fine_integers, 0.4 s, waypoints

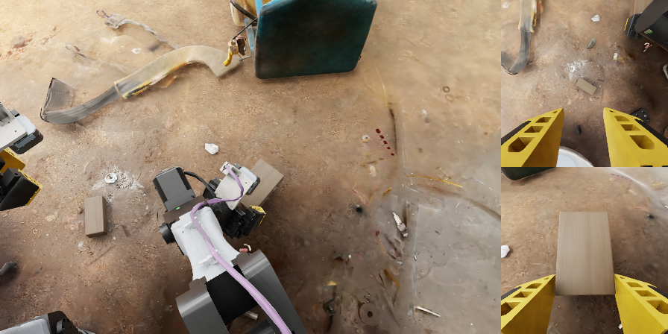R 357 -25 50, 65 -39 -65, -46 -88 7, 69. L 234 302 245, 35 -21 -91, -49 -87 1, 48. Camera 101 -106 744, 43 12 -89, 26 -97 0
35715,-2488,5045,25760,-5932,11474,6936,23398,30212,24458,28623,-7535,6137,4785

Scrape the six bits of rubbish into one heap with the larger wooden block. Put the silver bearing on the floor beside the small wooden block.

42157,3780,5986,27995,-892,12632,2792,23398,30211,24459,28652,-7537,6149,4844
